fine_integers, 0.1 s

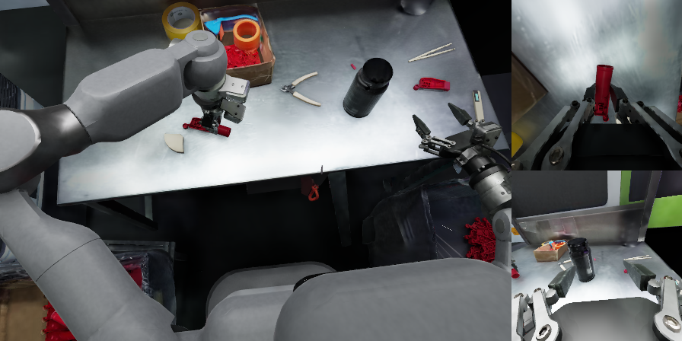R 421 -346 173, 94 23 -25, 23 -97 -1, 88. L 497 148 22, 0 1 -100, -94 35 1, 26. Camera 112 81 849, 30 -3 -95, -10 -100 0
42133,-34634,17284,-23577,-2679,-18156,8820,49704,14839,2204,-17950,25763,133,2554

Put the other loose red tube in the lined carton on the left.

42133,-34634,17284,-23577,-2679,-18156,8820,49756,14767,5844,-17943,25761,70,0
